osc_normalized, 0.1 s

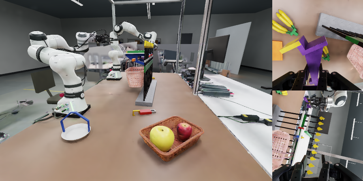R 93 95 531, 96 23 -13, 7 24 97, 38. L 448 488 324, -24 -30 -92, 20 -95 25, 26. Camera 556 -1301 454, -14 94 -32, 99 14 0

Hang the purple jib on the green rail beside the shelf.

[0.003, -0.002, 0.000, 0.000, 0.000, 0.000, 0.13, -0.053, -0.028, 0.055, -0.004, 0.014, 0.016, 1.00]
